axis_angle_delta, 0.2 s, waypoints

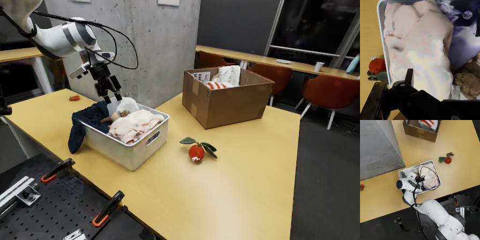R 610 182 248, 1 -47 -88, 1 88 -47, 88. Camera 168 -435 621, 72 44 -54, 55 -83 6

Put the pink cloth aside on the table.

position: 0.8 0.5 -0.7; rotation: -0.10 0.52 -0.85 1.9; gripper: 8.8
